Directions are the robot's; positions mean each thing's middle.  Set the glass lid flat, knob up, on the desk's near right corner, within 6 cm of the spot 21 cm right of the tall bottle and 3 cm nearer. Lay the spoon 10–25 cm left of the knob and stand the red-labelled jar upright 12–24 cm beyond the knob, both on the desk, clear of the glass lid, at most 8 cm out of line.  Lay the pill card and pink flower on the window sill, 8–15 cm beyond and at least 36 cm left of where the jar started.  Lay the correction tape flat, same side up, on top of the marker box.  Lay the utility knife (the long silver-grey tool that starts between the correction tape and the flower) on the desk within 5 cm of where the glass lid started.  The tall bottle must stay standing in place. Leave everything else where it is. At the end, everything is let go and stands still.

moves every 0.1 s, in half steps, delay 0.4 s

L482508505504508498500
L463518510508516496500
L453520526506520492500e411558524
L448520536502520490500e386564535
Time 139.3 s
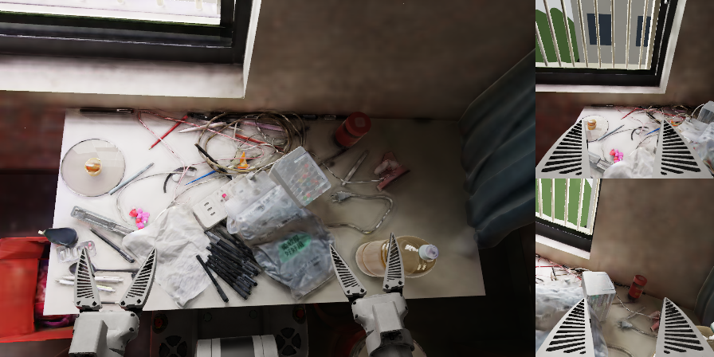C573 R578691268494535593593469517119e586640104 L454691263500536593600497502119e472643101

L456522538500522492500
L458522546494516494483
L459524554488512493483
L461522556486512493494
L476510537492506498500
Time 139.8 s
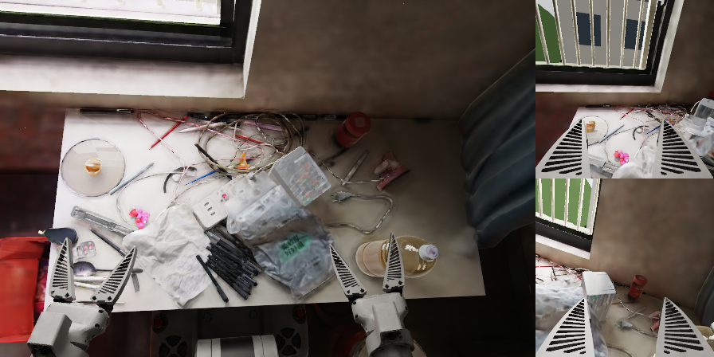C573 R578691268494535593593469517119e586640104 L443697266515534593599491487119e457653106

L482512541492504500485
L476524551484504499485
L465526562482504499495
L478508543492504500500
L482512543492502502485
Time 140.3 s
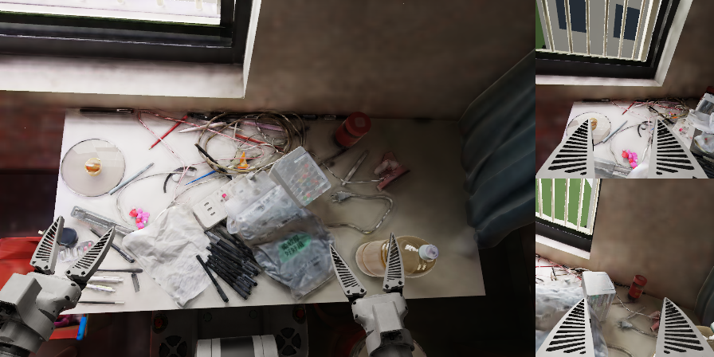C573 R578691268494535593593469517119e586640104 L434703276525541588597485480097e439664120

L482526551486502501484
L475528563484502503494
L482512543492502504500
L482512543494502504496
L482530551488502505495
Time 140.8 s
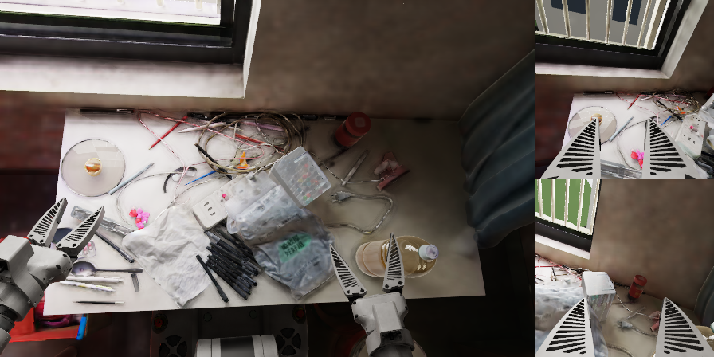C573 R578691268494535593593469517119e586640104 L428710287527552581596482480073e425669136

L471534561486500507500
L478514541494500506500
L478516541494500508500
L482534549490500510500
L475534561489500512500
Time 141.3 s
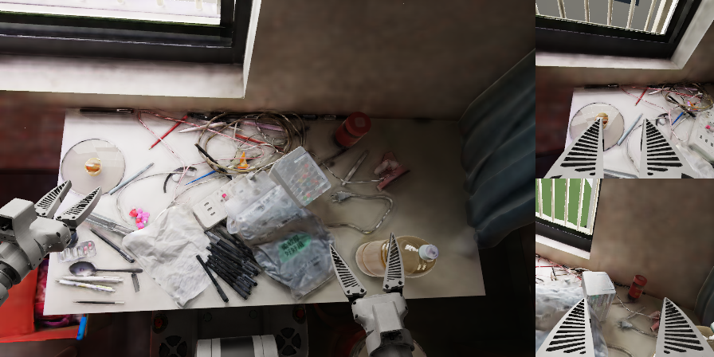C573 R578691268494535593593469517119e586640104 L425718300527562574596482480065e415670154

L480516541496500508500e478480547
L480516535498498508500e482480539
L486532537494500510500
L486528539494502510500
L480516537498500510500
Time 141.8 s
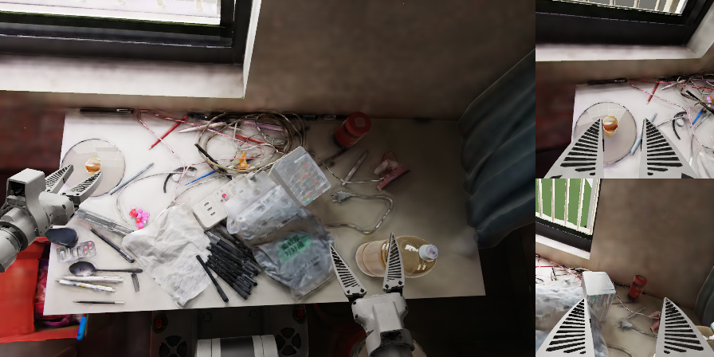C573 R578691268494535593593469517119e586640104 L421727311523569568597487480065e410668171

L485512527500500508500
L491512520498500508500
L491514514498500508500
L492512510
L494510508500500504500
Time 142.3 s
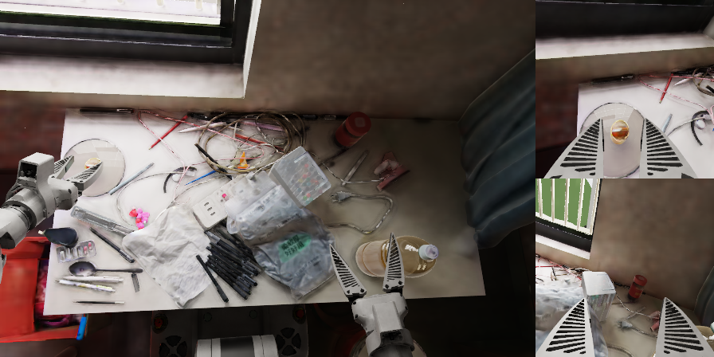C573 R578691268494535593593469517119e586640104 L419734318519574565598493480065e407665180

L494508508500500506500
L494506508
L496506508498500504500
L496508506
L492504506
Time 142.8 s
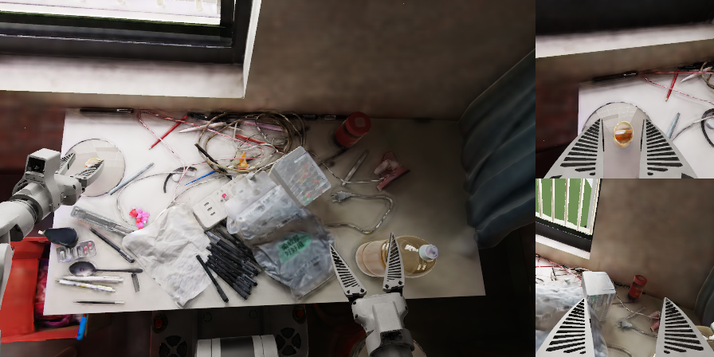C573 R578691268494535593593469517119e586640104 L418738320516576563598497479065e407664184

L494502504
L496498504
L496498502e494492500
L496498502e494492500
hold
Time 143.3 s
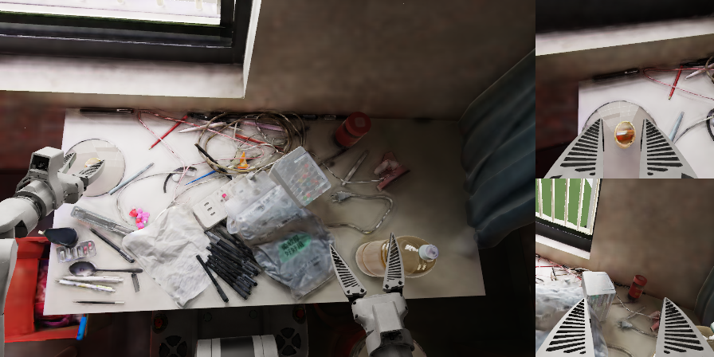C573 R578691268494535593593469517119e586640104 L418740321514577562598498479065e407664186

hold
hold
hold
L504516496
L508530492
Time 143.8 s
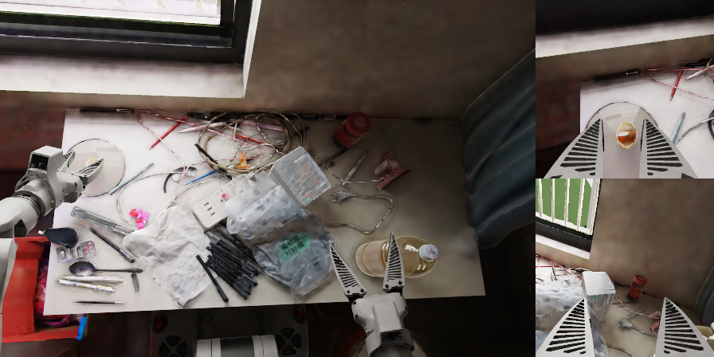C573 R578691268494535593593469517119e586640104 L417740321514577562598499479065e407664186

L508540492
L504544496
L500534498
L500524500
L498512500500500502491
L498504500500500502491
L498500502500500502483
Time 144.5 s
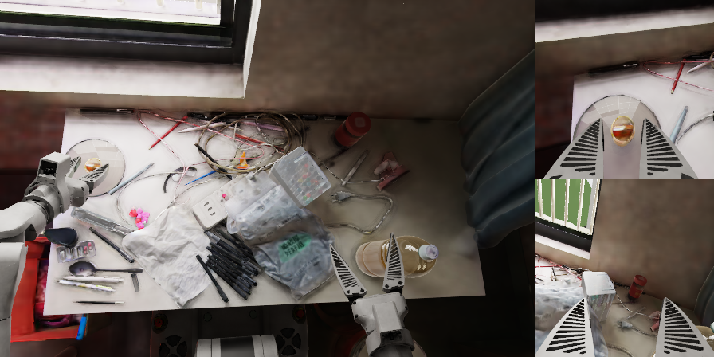C573 R578691268494535593593469517119e586640104 L419747320514577562598499479065e408665185

L500500502500500502483
L500500500500500500483
L500502500500500500483
L500494500500500500491
L500486500500500500491
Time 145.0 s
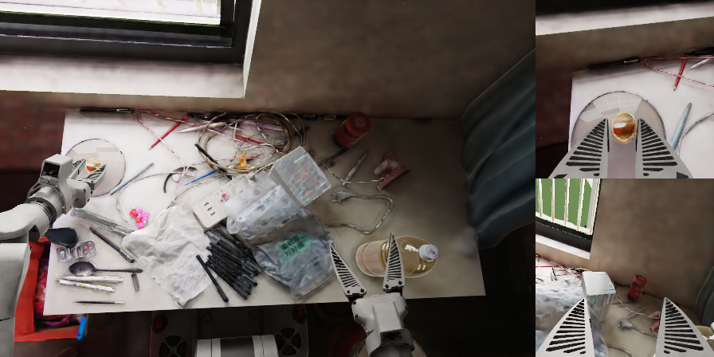C573 R578691268494535593593469517119e586640104 L419750320514577562598499479045e409666185

L500470500500500500491
L500456500
L500450502
L502448502
L502466504
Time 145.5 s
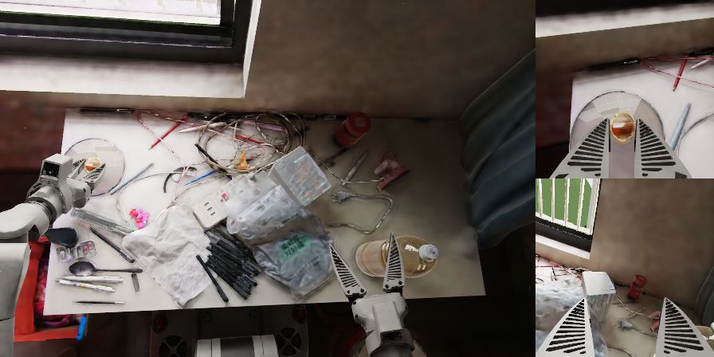C573 R578691268494535593593469517119e586640104 L419748320513577562598500479042e409666185

L500484504
L500494502
L500494502
L500494502
L500494502
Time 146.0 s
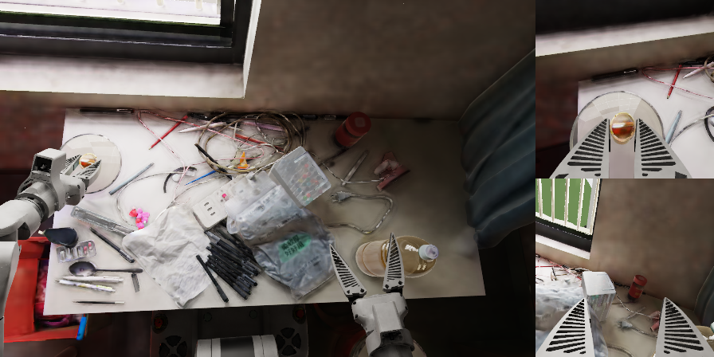C573 R578691268494535593593469517119e586640104 L419740320513577562598500479042e407664185

L502496502
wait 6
L514480497504506498490
L526462493506512498490
L543462490508512498490
L555466487508512498490
L565470485506512498490
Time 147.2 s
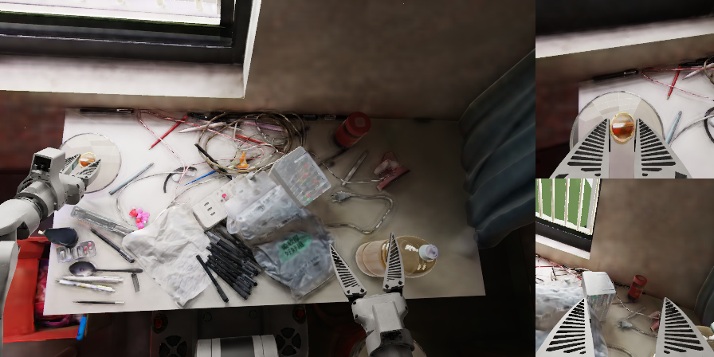C573 R578691268494535593593469517119e586640104 L420738320514577562598499479042e407664185

L543482490504508498490
L543484490504506498490
L557478489504508498490
L569476487504510498490e498500492
L543488490502506500490e496496494
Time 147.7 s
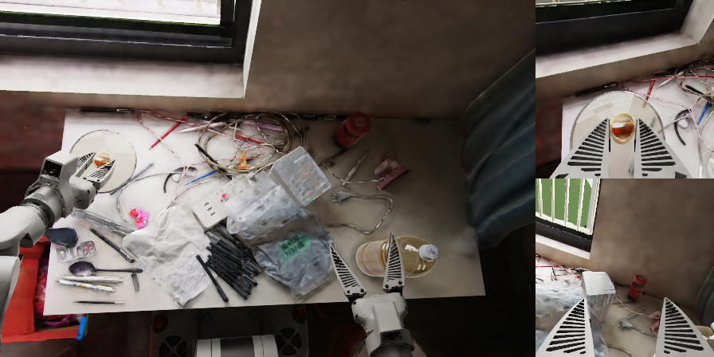C573 R578691268494535593593469517119e586640104 L431729318522572565595499469042e406663180

L540488492504508500490
L556482491504510500490
L570478491504512498490
L546486494502508498490
L544484498504508498490
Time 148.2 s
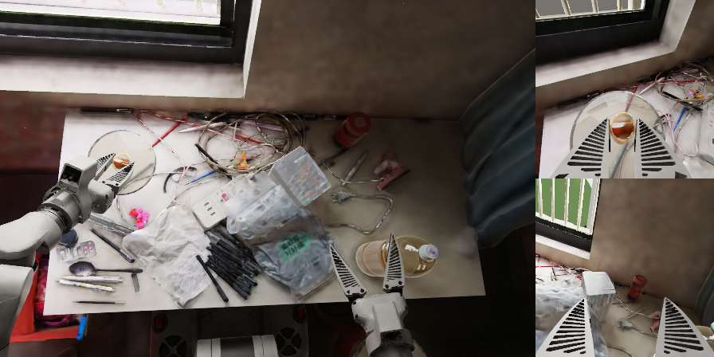C573 R578691268494535593593469517119e586640104 L444723316527570566593499463042e406664179

L560482497504512500490
L572476497506514498490
L544482500504508498490
L546482502504510498490e491488516
L562480503504514500490e491484526
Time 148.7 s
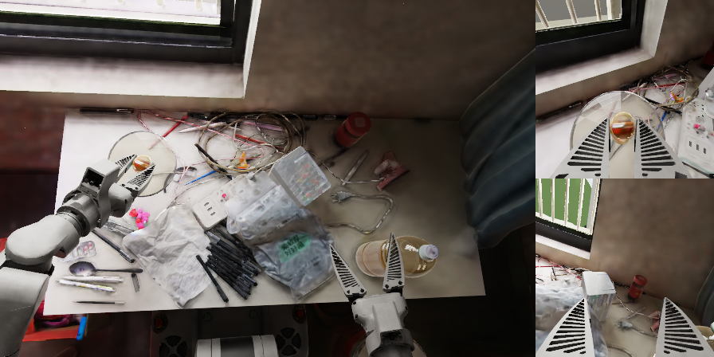C573 R578691268494535593593469517119e586640104 L458719314534567566589500454042e407665179

L566474505506514500490
L542478506504508500490
L544480506504510500490
L560480505504516500490
L568474507504518500490
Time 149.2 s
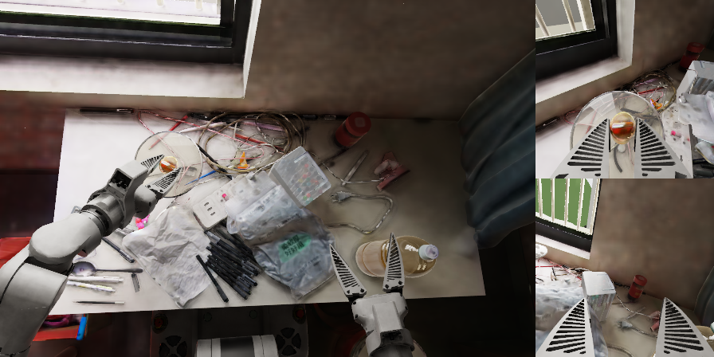C573 R578691268494535593593469517119e586640104 L474715313542565563583500445042e407663184

L537480512504510500490
L537482514504510500490e494482534
L556484509502516502490e496478546
L561474513504518502490
L537478516504510502490
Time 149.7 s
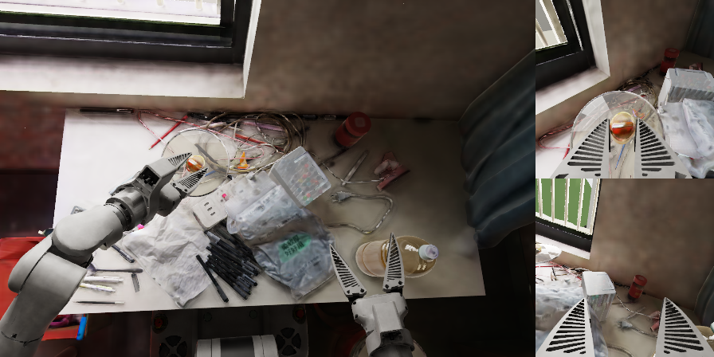C573 R578691268494535593593469517119e586640104 L489710314550564559576501435042e407662191

L539482514502510502490
L558486509500516502490
L566478511502518502490
L539478516504512500490
L541480512502512502490
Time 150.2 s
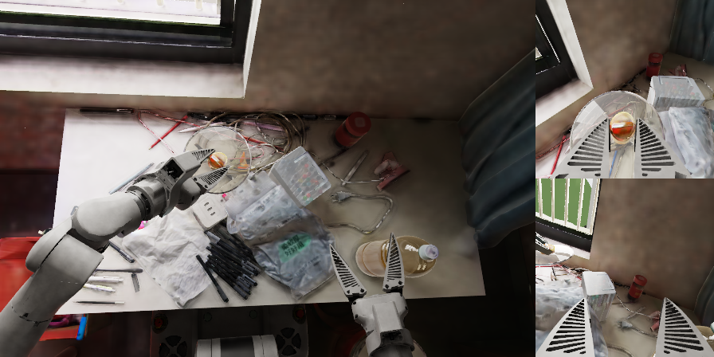C573 R578691268494535593593469517119e586640104 L503707314556564553567502426042e408659201

L558486509500514504490
L568478509500516502490
L543482512502510502490e514474543
L544484508502512504490e516472545
L558486505500516504490
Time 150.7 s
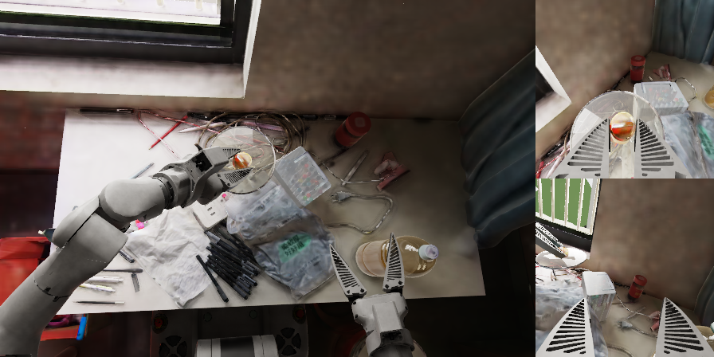C573 R578691268494535593593469517119e586640104 L517705314562565544556502417042e412656213

L570482507500516504490
L546484508500510504490
L546488504500510504490
L560498499498516508490
L572494495496518508490e553454563
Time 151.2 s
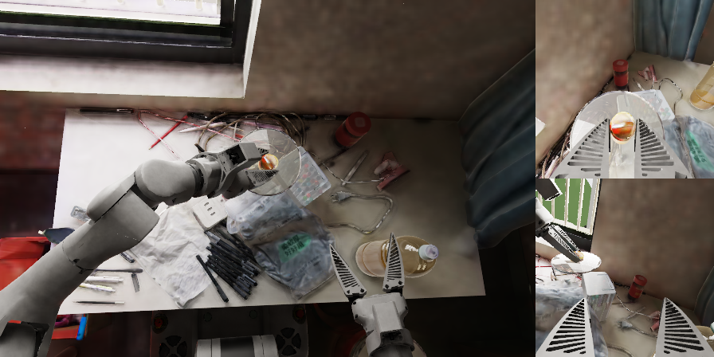C573 R578691268494535593593469517119e586640104 L533703313565568533544502410042e418650226

L546486506500510504490
L538496504500514506490
L540516496496518510490
L538508504498516508490
L526500507500512506490
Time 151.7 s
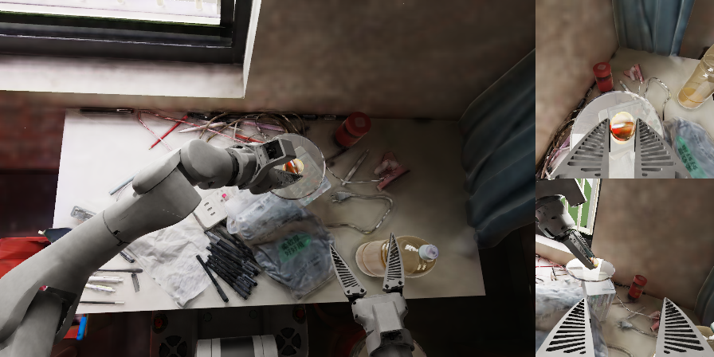C573 R578691268494535593593469517119e586640104 L547703311565572523533501405042e429643239

L512508507502506502490
L504512508
L500522504
L498522504
L498518504
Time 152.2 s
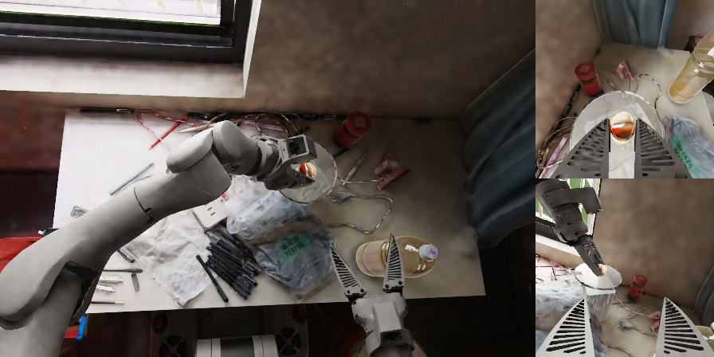C573 R578691268494535593593469517119e586640104 L554706310563577512521499402042e437635246

L498516504
L498516504
L498516504
L498514502
L500510502500500502518
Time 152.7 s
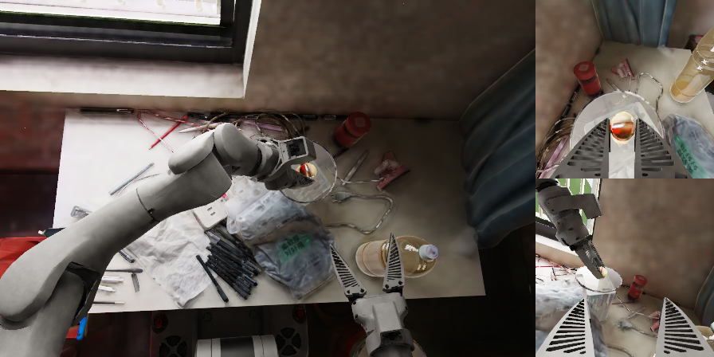C573 R578691268494535593593469517119e586640104 L555709310563577512520499402042e437636246

L498506504500500502518
L500502504502500500512
L498504502
L498504502
L496504504
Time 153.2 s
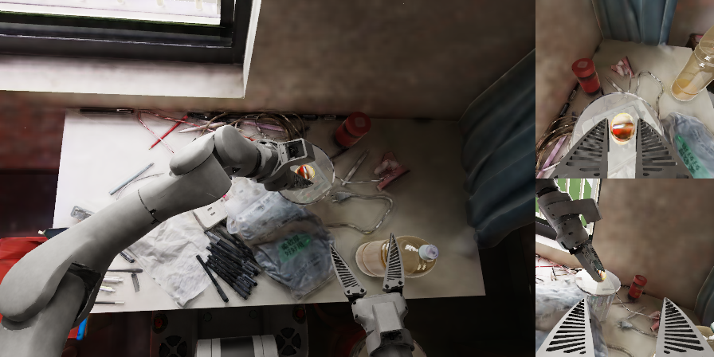C573 R578691268494535593593469517119e586640104 L555711310563577512520499402052e438637246

L496504506
L496504506
L496504504
L496504504
L496504504
L496504504
L496504504
L498502504
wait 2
L500482502
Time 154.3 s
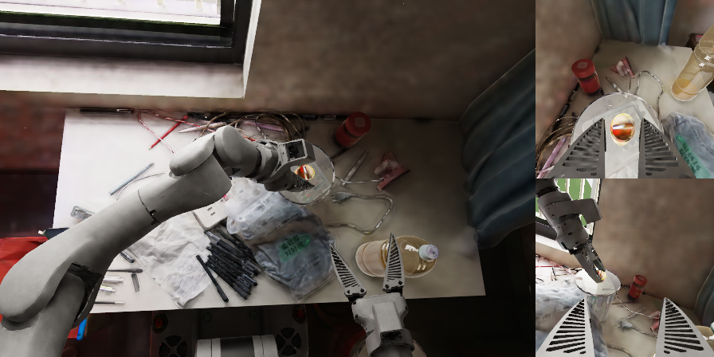C573 R578691268494535593593469517119e586640104 L555712310563577513520500402058e438637246

L500462502
L496442498502504508500
L494432496503508514500
L480442495507514522500
L464462492511518531500
L446472496515518533500
L438476493515518531500
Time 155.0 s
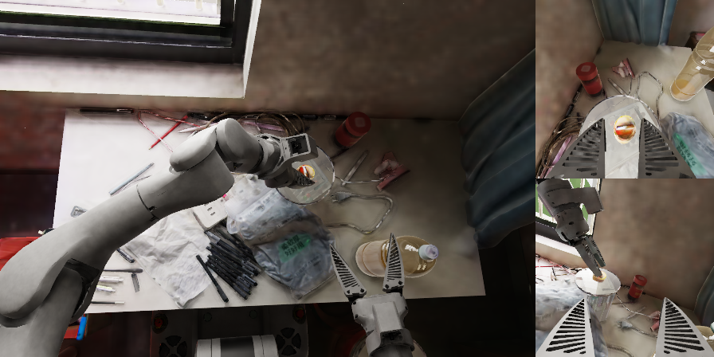C573 R578691268494535593593469517119e586640104 L554704310560579512519501402058e438632248

L428488493513516531500
L426494493511516531500
L452492496507510518500
L454494496509510516500
L437512487509514524500
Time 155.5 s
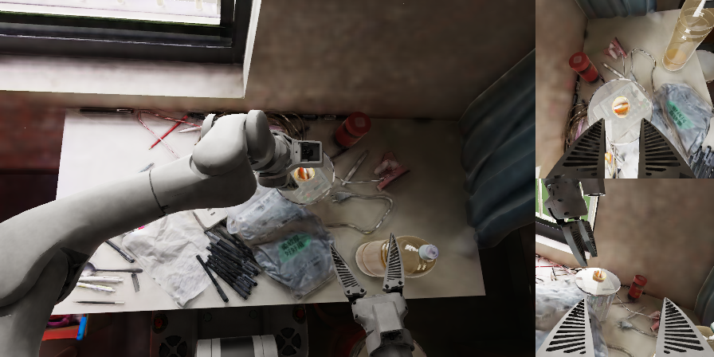C573 R578691268494535593593469517119e586640104 L542699306539591512501512401058e440614252

L448506490507512520500
L450504492507512518496e496454494
L439514487507514522500e496452494
L446504492507512518500
L446508492507512518500
